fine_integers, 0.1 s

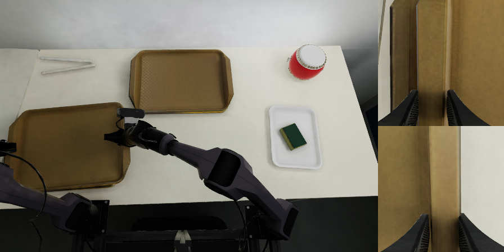R 260 203 98, 23 42 -88, 15 -91 -40, 25. L 204 611 93, 26 -11 -96, 13 -98 14, 27. Camera -12 -13 942, 36 -1 -93, 3 -100 2
25996,20309,9841,-26882,-1311,-3642,2547,20444,61125,9264,29814,2281,3855,2702

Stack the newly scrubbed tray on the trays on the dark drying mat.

25345,22210,9380,-27166,-747,-3159,0,21187,63739,8868,30043,1838,3905,0
